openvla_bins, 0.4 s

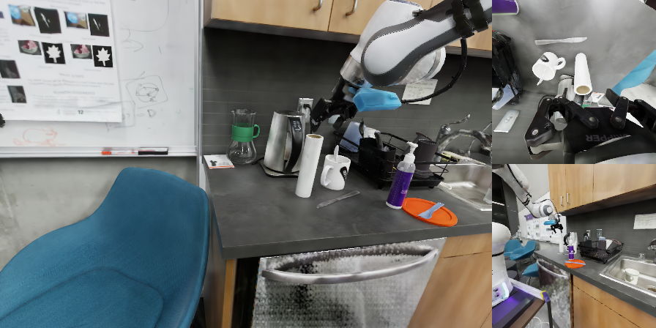R 230 -101 759, -27 67 69, -87 13 -47, 88. Camera 410, 8 -92 -38

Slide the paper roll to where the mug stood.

128 128 128 128 128 128 255
